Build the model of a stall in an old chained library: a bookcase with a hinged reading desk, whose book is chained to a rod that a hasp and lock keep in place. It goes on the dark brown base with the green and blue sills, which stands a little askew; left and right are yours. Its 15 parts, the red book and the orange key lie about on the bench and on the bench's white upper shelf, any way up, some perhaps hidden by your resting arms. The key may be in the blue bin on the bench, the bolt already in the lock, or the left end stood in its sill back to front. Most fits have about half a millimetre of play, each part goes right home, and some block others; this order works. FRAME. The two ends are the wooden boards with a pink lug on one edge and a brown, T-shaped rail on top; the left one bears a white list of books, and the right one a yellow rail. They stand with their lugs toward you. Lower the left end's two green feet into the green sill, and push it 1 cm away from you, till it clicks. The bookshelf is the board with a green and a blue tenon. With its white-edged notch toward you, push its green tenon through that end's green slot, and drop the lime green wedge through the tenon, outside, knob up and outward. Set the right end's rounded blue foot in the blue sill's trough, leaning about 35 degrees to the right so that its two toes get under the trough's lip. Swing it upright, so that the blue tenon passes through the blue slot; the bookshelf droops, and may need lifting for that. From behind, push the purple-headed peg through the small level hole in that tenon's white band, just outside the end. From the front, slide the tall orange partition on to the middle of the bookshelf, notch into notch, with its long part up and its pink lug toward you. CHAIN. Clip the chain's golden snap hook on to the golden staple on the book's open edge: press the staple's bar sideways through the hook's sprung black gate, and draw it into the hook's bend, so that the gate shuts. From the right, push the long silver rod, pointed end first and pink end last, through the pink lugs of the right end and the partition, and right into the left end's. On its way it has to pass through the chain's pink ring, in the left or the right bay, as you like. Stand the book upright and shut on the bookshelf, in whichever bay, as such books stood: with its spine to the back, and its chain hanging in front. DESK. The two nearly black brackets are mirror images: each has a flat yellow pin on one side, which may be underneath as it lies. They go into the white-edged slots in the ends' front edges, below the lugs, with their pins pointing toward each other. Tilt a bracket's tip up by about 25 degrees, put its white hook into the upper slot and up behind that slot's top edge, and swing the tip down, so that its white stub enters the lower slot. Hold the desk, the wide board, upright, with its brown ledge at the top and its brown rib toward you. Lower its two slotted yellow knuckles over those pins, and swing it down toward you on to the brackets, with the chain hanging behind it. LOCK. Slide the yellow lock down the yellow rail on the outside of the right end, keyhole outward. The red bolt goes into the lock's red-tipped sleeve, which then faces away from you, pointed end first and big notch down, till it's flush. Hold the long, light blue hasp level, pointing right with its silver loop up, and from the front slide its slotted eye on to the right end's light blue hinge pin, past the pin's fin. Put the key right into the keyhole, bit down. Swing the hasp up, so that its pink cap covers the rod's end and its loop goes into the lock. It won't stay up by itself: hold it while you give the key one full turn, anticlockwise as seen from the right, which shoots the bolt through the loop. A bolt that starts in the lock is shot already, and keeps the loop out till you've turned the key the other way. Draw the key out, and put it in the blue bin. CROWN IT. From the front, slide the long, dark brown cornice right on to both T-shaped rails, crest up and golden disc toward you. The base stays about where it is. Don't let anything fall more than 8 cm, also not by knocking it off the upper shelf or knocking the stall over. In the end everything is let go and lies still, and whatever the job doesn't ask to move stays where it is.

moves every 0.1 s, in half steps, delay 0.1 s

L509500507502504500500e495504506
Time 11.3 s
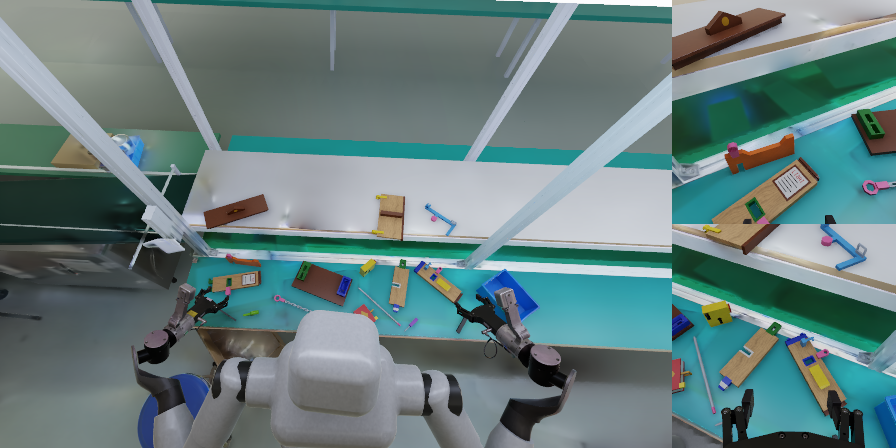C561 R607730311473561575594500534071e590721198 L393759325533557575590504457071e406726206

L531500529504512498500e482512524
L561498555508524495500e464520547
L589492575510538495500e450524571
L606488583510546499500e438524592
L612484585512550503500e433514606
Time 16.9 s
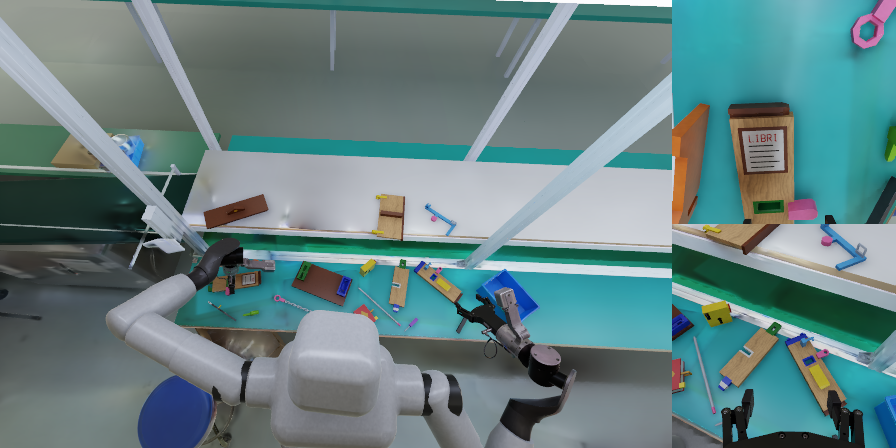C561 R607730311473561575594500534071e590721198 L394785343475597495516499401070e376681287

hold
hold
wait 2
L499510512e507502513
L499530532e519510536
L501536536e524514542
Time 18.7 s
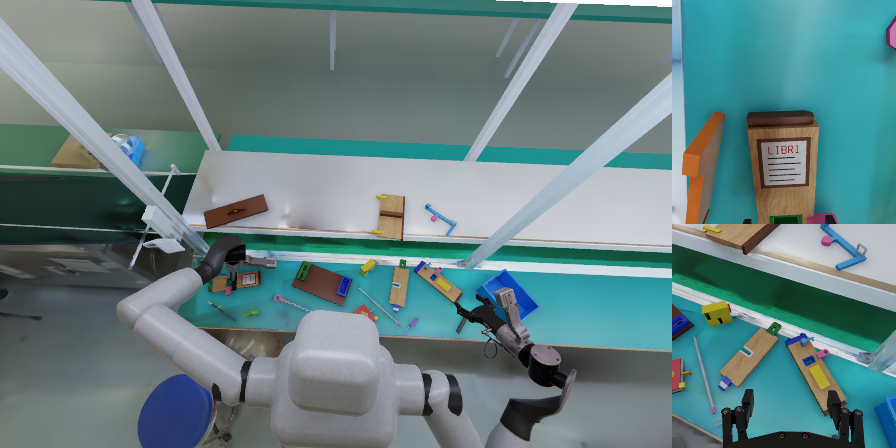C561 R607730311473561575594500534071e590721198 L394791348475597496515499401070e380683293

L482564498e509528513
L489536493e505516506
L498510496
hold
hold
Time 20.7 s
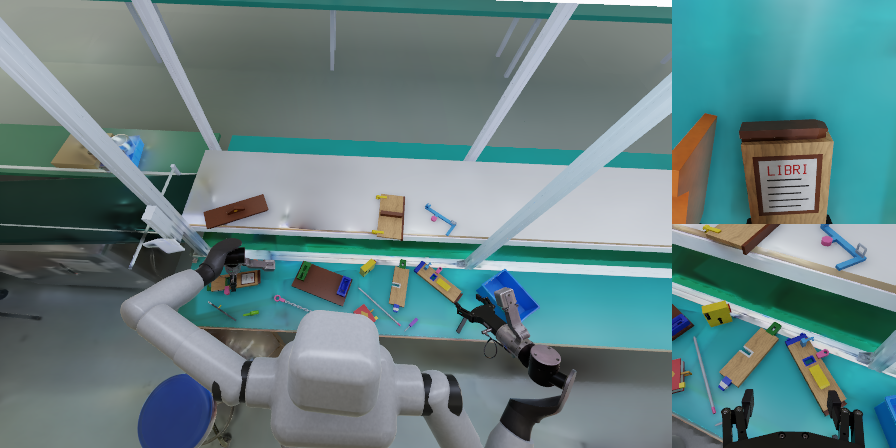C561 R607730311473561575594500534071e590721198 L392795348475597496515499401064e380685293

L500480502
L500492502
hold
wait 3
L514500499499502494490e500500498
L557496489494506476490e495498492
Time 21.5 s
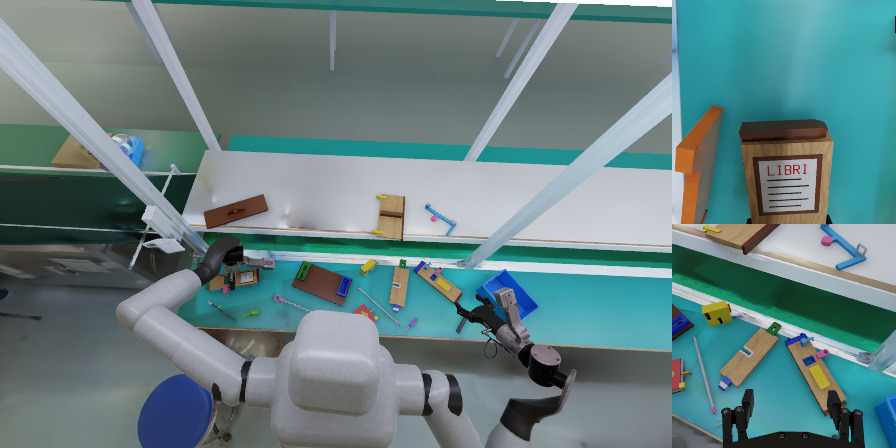C561 R607730311473561575594500534071e590721198 L392792348476597496515499401064e379684291

L611484478490514457490e493496487
L646462475491522443490e488494481
L664440470492526434490e488494477
L662420470496528432490e488494475
L642410470501528438490e488494477
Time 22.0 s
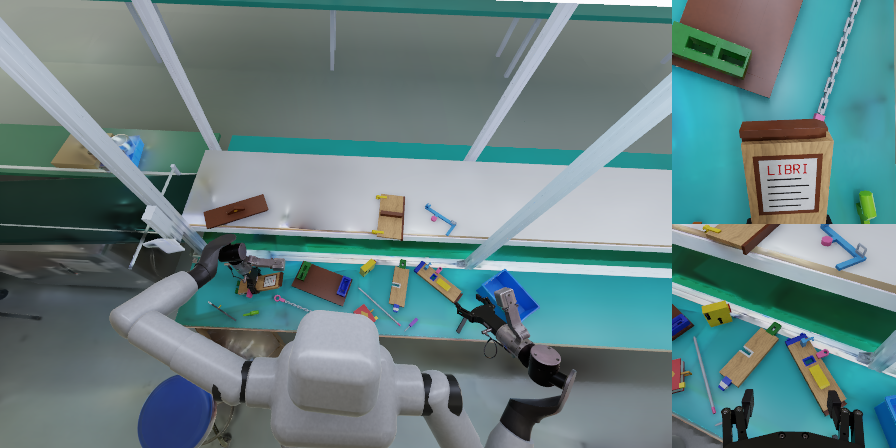C561 R607730311473561575594500534071e590721198 L426783340521597487494488401064e377683288

L606418475502522452490e490496481
L563446484502514472490e495498488
L524478496501506490490e498500496
L506494499
hold
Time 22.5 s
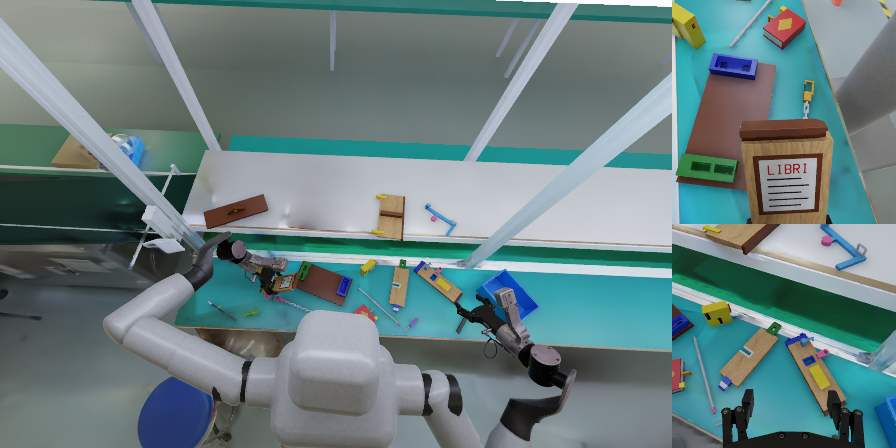C561 R607730311473561575594500534071e590721198 L445770336546587483478493403064e375682284

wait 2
L508498501502502496490e500502500
L522496502503506486490e500506504
L542494502502508476490e505514510
L557492505503512468490e507520515
L569486506506514457490e510526517
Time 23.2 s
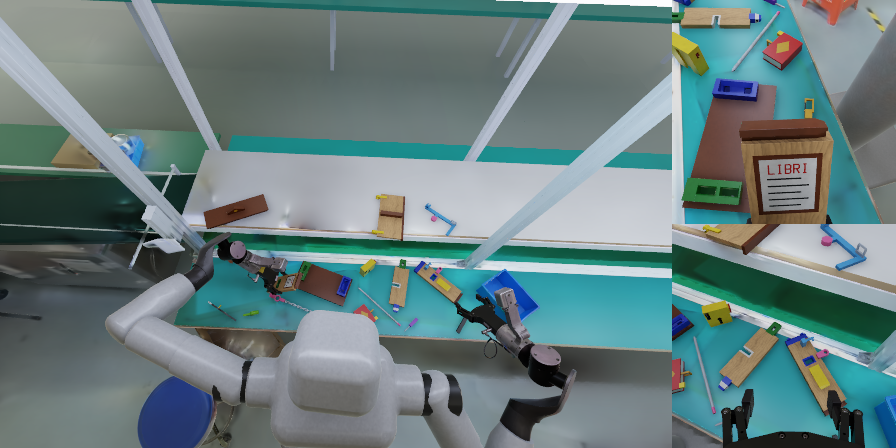C561 R607730311473561575594500534071e590721198 L451768336557580481472498404064e376684285

L573478508508512451490e510530517
L571472510510510451490e510532517
L565466510510506451490e511534515
L553464511510504453490e509534511
L539468511508502459490e509532509
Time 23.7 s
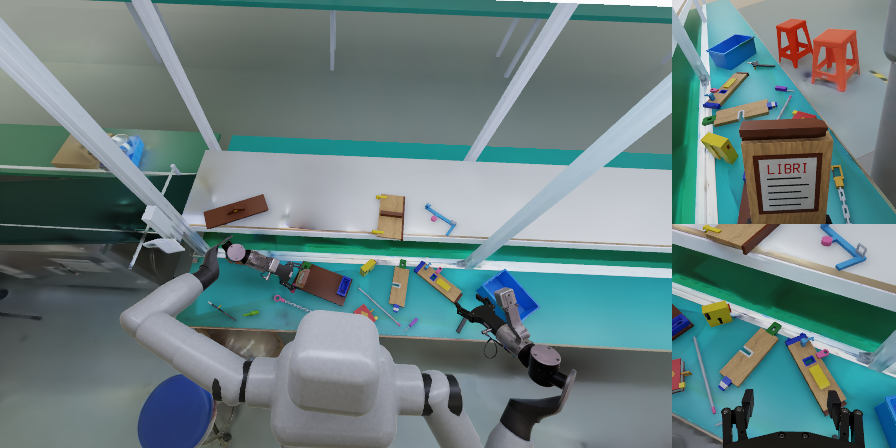C561 R607730311473561575594500534071e590721198 L469759338585549481467521408064e378691289

L529474510507500467490e507526507
L517486507504498482490e504516504
L506496503501498494490e502506502
hold
hold
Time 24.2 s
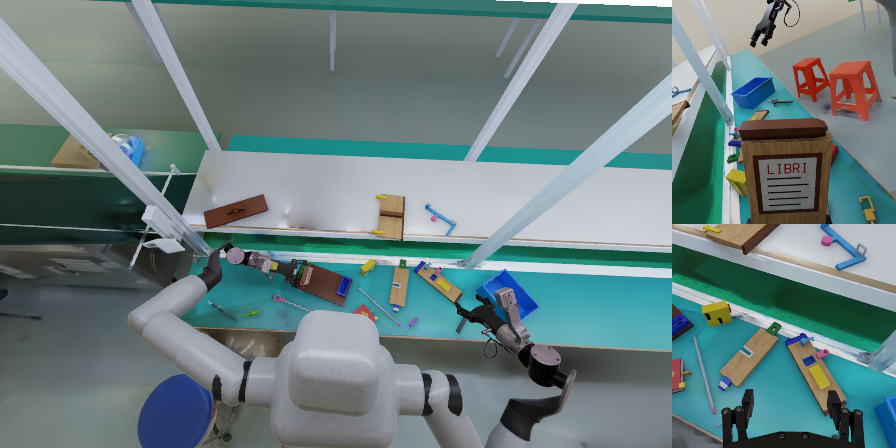C561 R607730311473561575594500534071e590722198 L474755340593533483472532409064e379696290

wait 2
R500502502e500502500
R499510506502500502500e498506504
R495522512502498504500e495514506
R492536519502496504500e493522513
R486544527505494506500e491528517
R477552534507494507500e488532519
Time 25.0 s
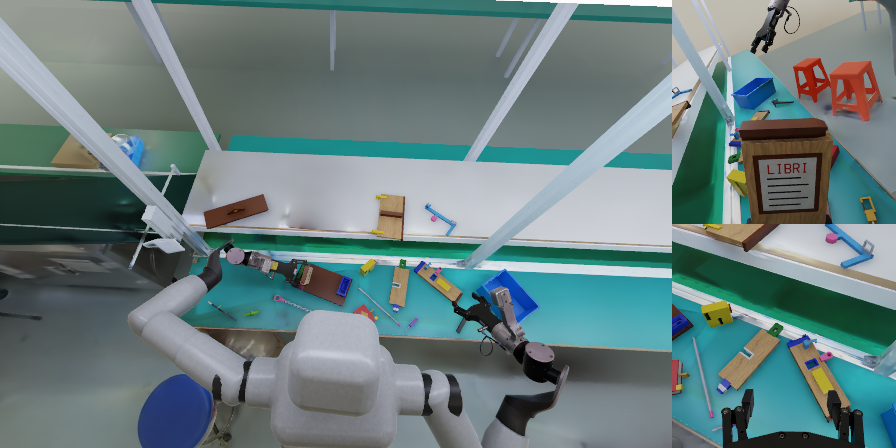C561 R606736314471559575593500536071e589725200 L474754340593533483472532409064e379696290

R467560541507492509500e486536523
R454566546509488509500e484540529
R440570553509486509500e483544534
R423570559509484509500e481544538
R403566565513480509500e482544542
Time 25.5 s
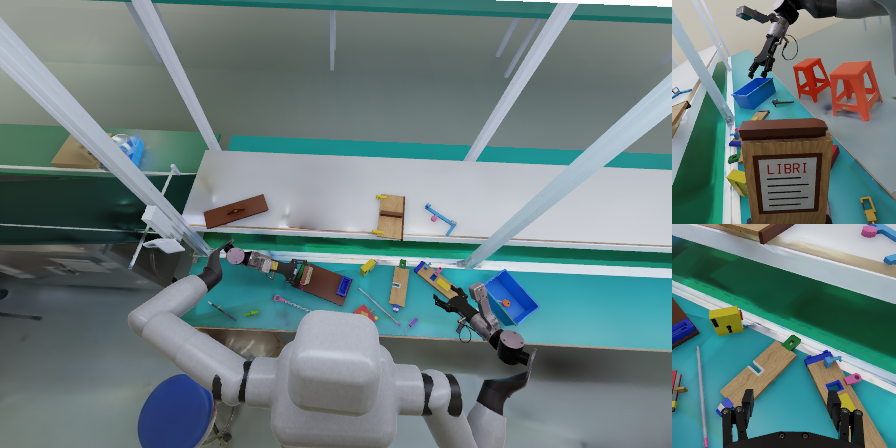C561 R595752326460552576589503545071e586734207 L474754340593533483472532409064e379696290

R385562566513478509500e480544546
R369558566513474509500e478544550
R353546563517470509500e479542554
R338534558519470506500e477538556
R330524549518468504500e477534556
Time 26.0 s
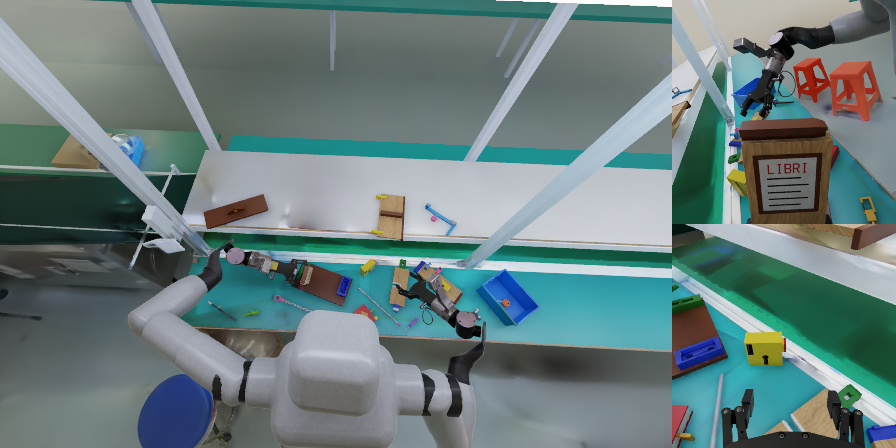C561 R563767342441540570577501564071e581745219 L474754340593533483472532409064e379696290

R323512540520466504500e479530558
R322504530522464504500e479528560
R325496515522464502500e479524558
R334488502522466502500e481518554
R343484492522468502500e482516550
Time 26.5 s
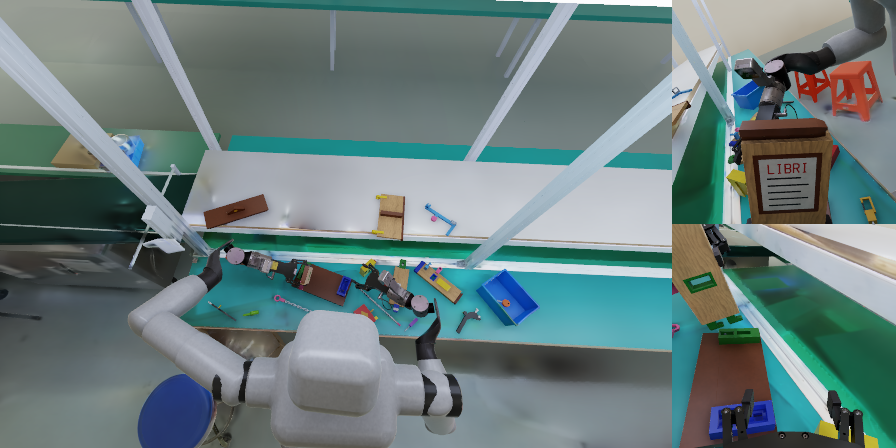C561 R519770349421526555554487583071e576752233 L474754340593533483472532409064e379696290

R358484484520470500500e484512548
R376484477518472500500e486510543
R395484475516476501500e487506537
R418488477514480501500e491504531
R442490483510484501500e492504523
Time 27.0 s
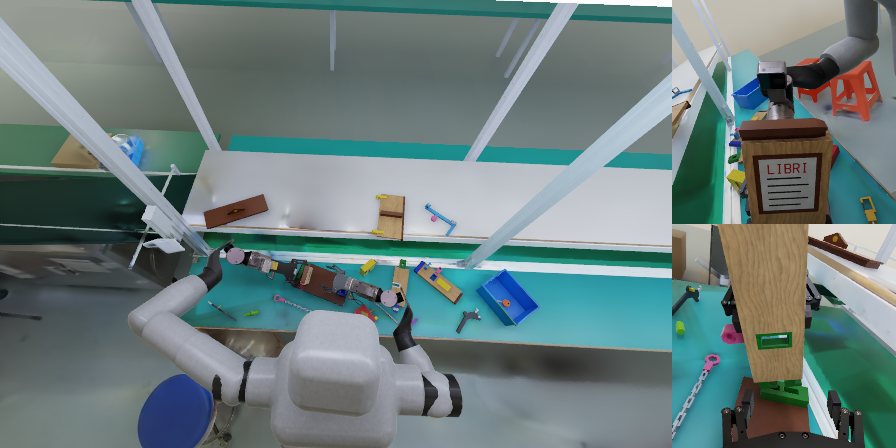C561 R487766344409518538532472590071e572754243 L474754340593533483472532409064e379696290

R467496489506492499500e495502514
R486498495e499500506
R496500498
hold
hold
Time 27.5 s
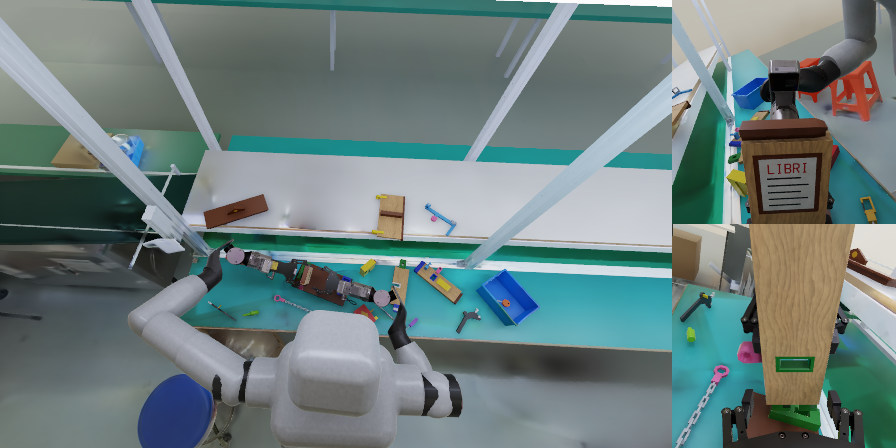C561 R481766342407516534528469591071e571755245 L474754340593533483472532409064e379696290

hold
R494496505
R489494509
R491496509
R490500505
R488502505
R484500505
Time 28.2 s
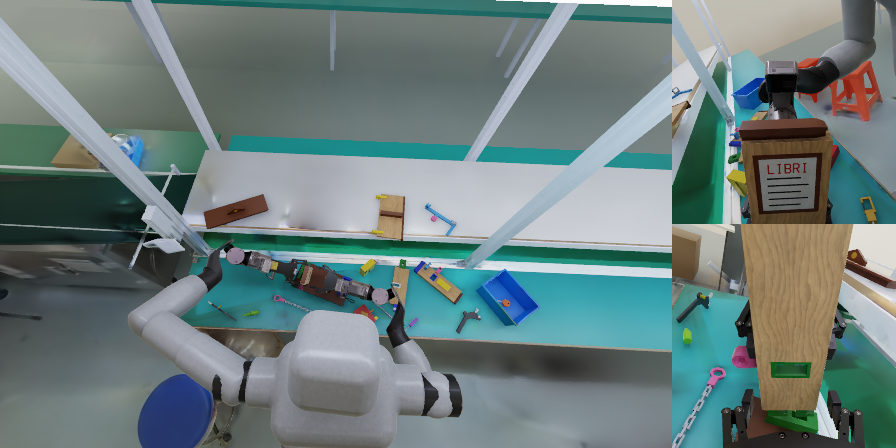C561 R479765344407517534528469591071e570755247 L474754340593533483472532409064e379696290

R486500505
R486502503
R488502503
R490500503
R492500503
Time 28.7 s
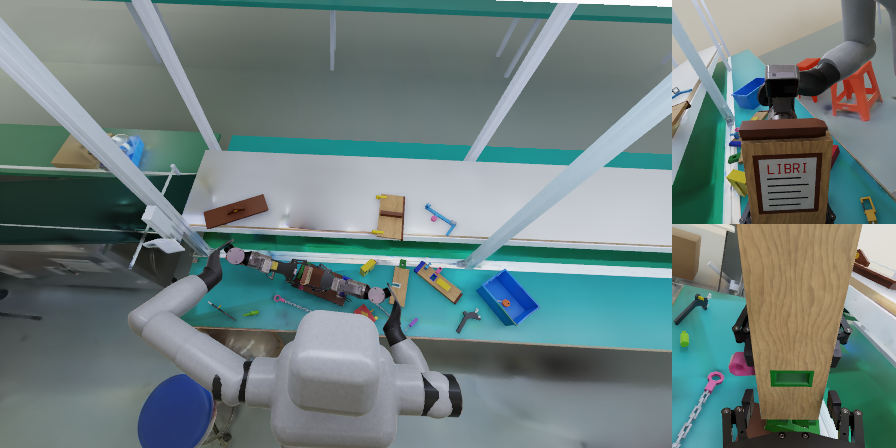C561 R477766344407517534528469591071e568755249 L474754340593533483472532409064e379696290

R492502503
R492502503
R492500503
R492500503
R492500503
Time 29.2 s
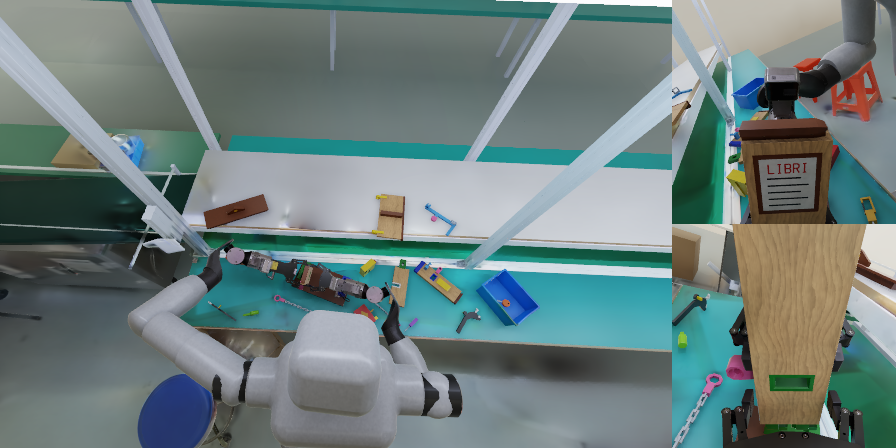C561 R475766345407517534528469591071e567755249 L474754340593533483472532409064e379696290

R492500503
R492500503
R494502503
R494502503
R492500503
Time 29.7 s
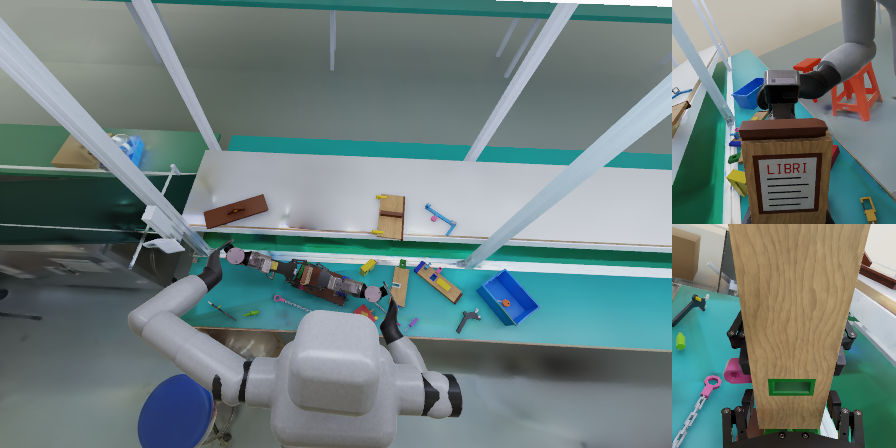C561 R474766346407517534528469591071e567756250 L474754340593533483472532409064e379696290

R492498501
R492500501e507498507
R494500501e509498507
hold
hold
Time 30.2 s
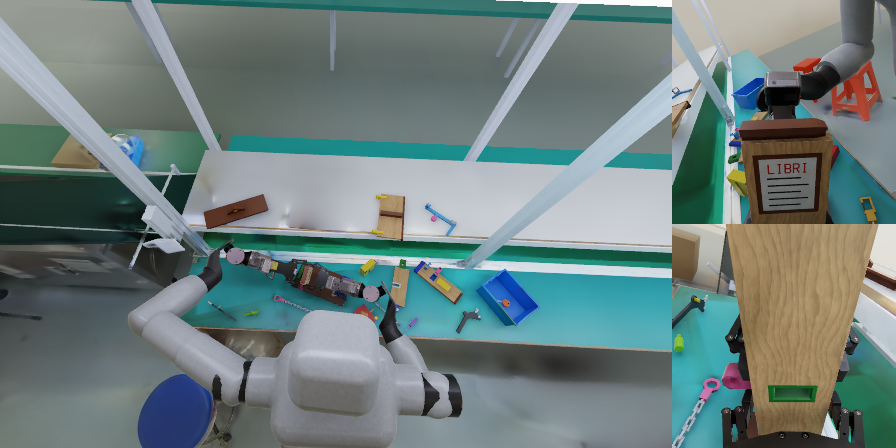C561 R472766346407516534528469591071e567755251 L474754340593533483472532409064e379696290

hold
R500500500500500500460
R500500500500500500460
R500500500500500500460
R500500500500500500460
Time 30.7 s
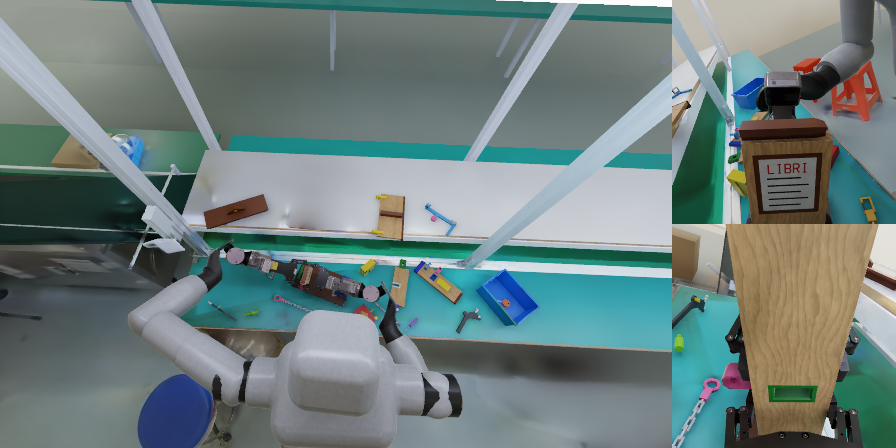C561 R472766346407517534528469591064e567755251 L474754340593533483472532409064e379696290

R500500500500500500460
hold
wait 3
L500500500500500500514
L500500500500500500506
L500500500500500500505
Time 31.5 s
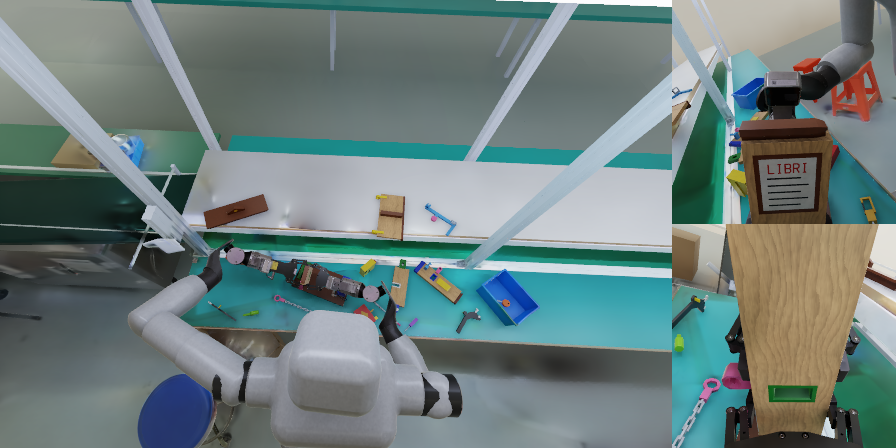C561 R472766346407517534528469591064e567755251 L474754340593533483472532409066e379696290

hold
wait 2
L478494504e495494494
L437480512e489482485
L425478517e486480481
L457490514e493488489
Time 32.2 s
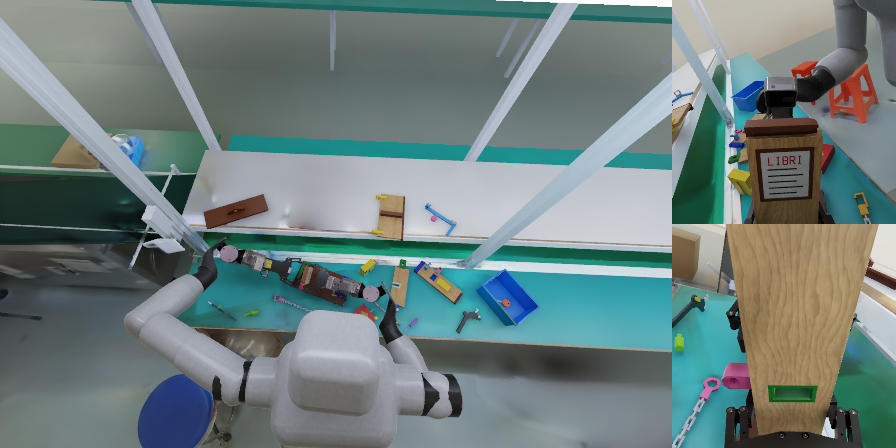C561 R472767346407517534528469591064e567755251 L467752341593532482472532410068e378694289

L488498503
hold
hold
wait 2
L500500496e500502498
L503502492498500496500e497508494
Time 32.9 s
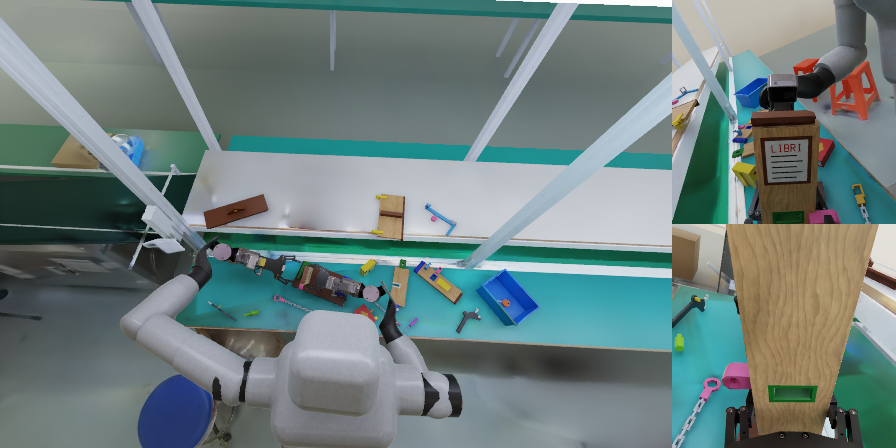C561 R472766346407517534528469591064e567755251 L464751342593533483472532409069e377693287

L505506488494498495500e497518490
L506508479491498493500e497526484
L506508475489498489500e496532478
L504510472487496487500e496534474
L497512470487494489500e493534466
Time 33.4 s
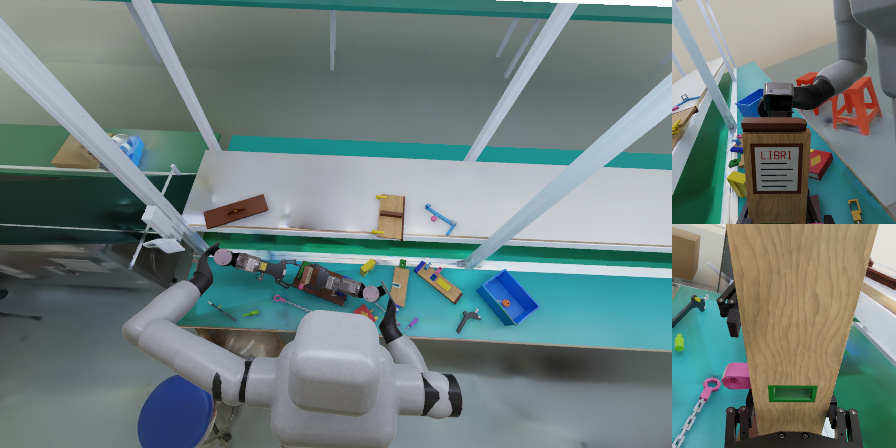C561 R472766346407517534528469591064e567755251 L465752338595525482475528407069e377699284

L493510468487494489500e493532462
L489510471487492489500e493530460
L483512471487492491500e492524459
L479510472487492493500e492520459
L480508474490494495500e493514460
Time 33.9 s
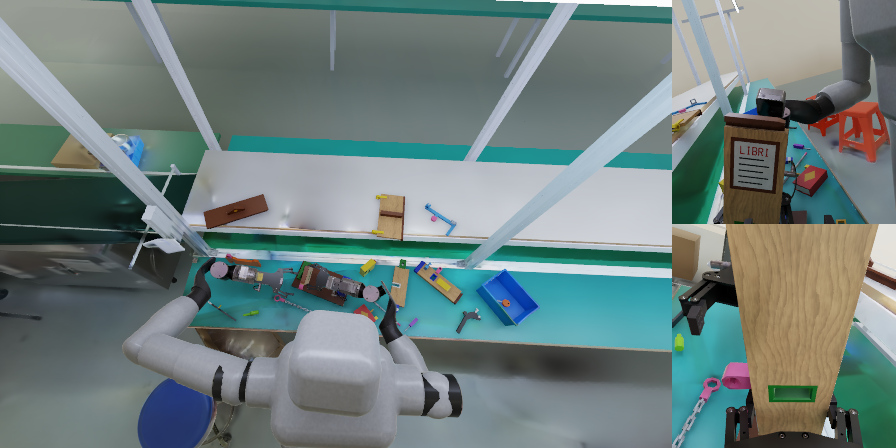C561 R472766346407517534528469591064e567755251 L463753331598514486483520404069e375706275

L480508476492494497500e495510466
L482508481492494499500e495506470
L487506485494496499500e496504478
L491502491e499502488
L496502496e499500494
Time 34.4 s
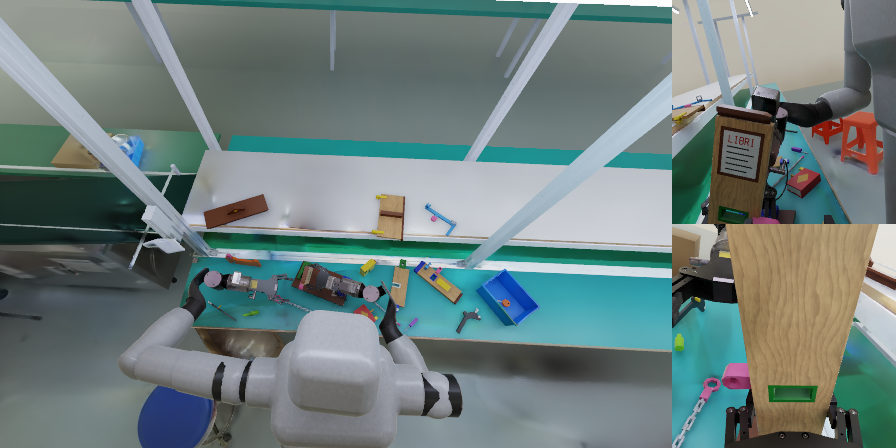C561 R472766346407517534528469591064e567755251 L459755326599511489488515402069e374708268

hold
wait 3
L502500500e500500498
L508498499498500500500e502504498
L516496501496500498500e504512496
L524492500494500497500e505518492
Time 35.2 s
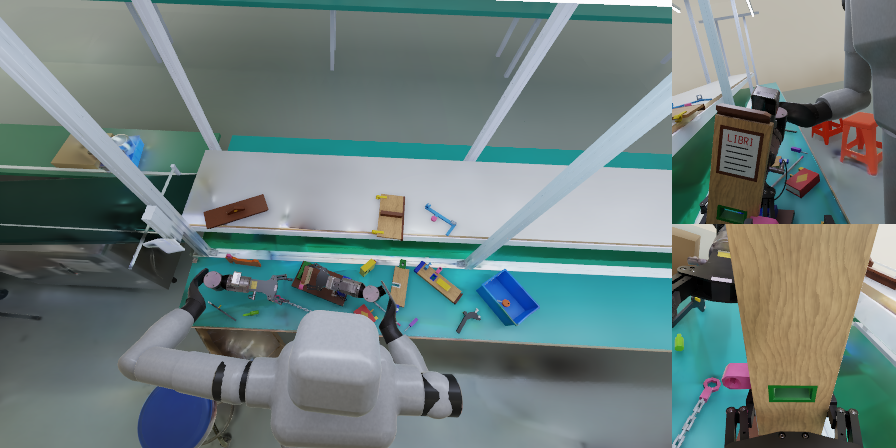C561 R472766346407517534528469591064e567755251 L459755326599511490488513402069e374709267

L528490500494498499500e507524487
L530488501494496499500e509526483
L528486502492496497500e510532479
L526486504490494499500e512534475
L523486506490490499500e513536469
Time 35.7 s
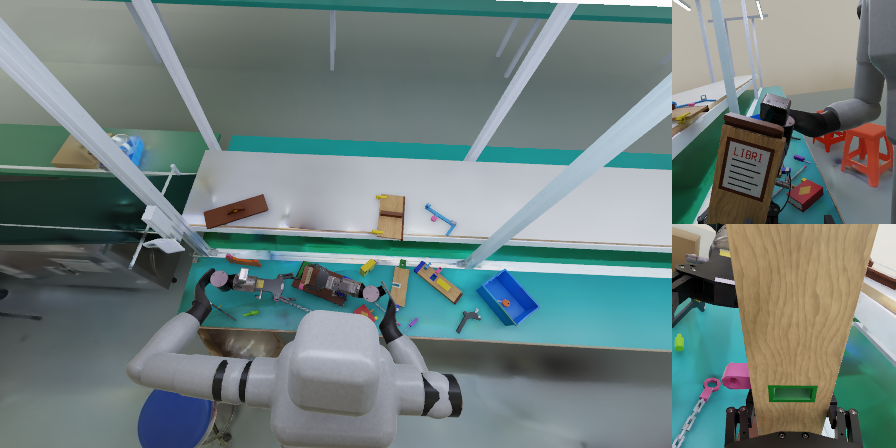C561 R472766346407517534528469591064e567755251 L466752327599509492491507401069e376715263

L513486509490486501500e515536461
L503490512490484503500e516534454
L491492515488480505500e518532448
L477498516487476507500e519528442
L463502515487472509500e519522436
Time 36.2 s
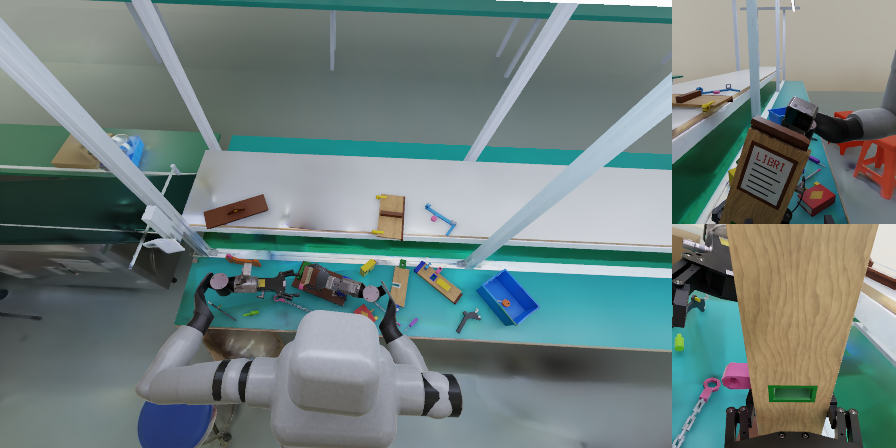C561 R472766346407517534528469591064e567755251 L466750330599513505506496400069e380723252

L449508514485470511500e520516432
L435514512485468513500e522512430
L422518509483464518500e522504428
L414522501482464520500e522498428
L407522494482464522500e520492432
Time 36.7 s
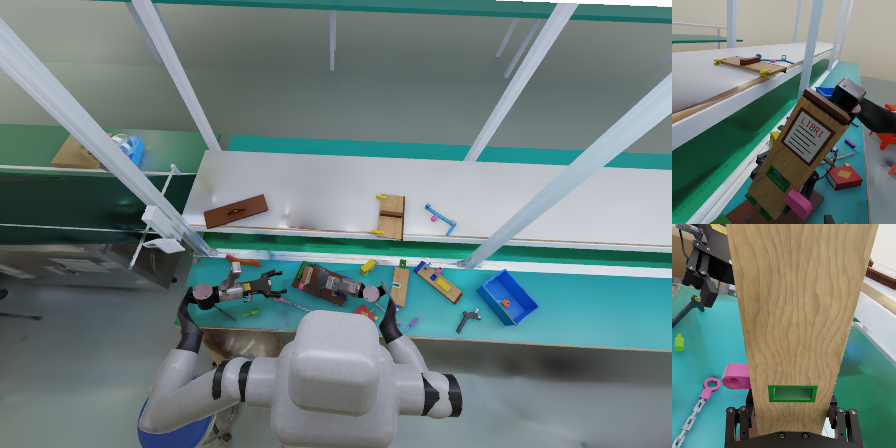C561 R472766346407517534528469591064e567755251 L450754334591529530535485408069e385726235

L403524488482464522500e520486434
L402522480482466522500e521482438
L404518476482468522500e519480444
L411514474486472519500e518480452
L421512473487476517500e514480459
